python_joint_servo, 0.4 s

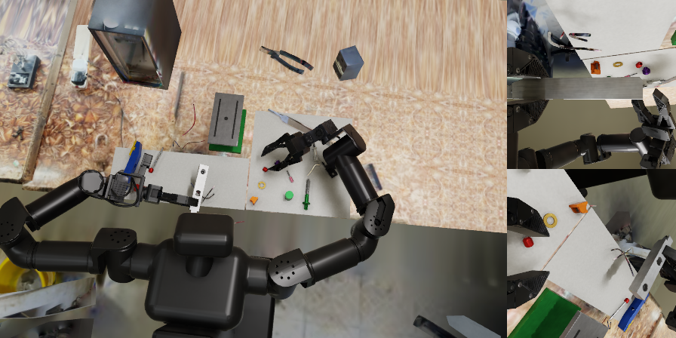R joints -79 -61 79 -91 -38 -17 84, 403 -148 96, -29 67 -68, 79 57 23, 47. L joints -51 99 -64 -137 146 46 -11, 212 84 130, -3 -96 -29, -8 -29 95, 26. Camera -20 -146 1445, 28 3 -96, 13 -99 0
right.servo_j([-1.373, -1.057, 1.373, -1.589, -0.663, -0.296, 1.459])
right.gripper.move(0.047)
left.servo_j([-0.882, 1.721, -1.114, -2.396, 2.552, 0.802, -0.199])
left.gripper.move(0.026)

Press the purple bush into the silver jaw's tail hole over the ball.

right.servo_j([-1.336, -1.059, 1.378, -1.495, -0.719, -0.320, 1.487])
right.gripper.move(0.048)
left.gripper.move(0.000)
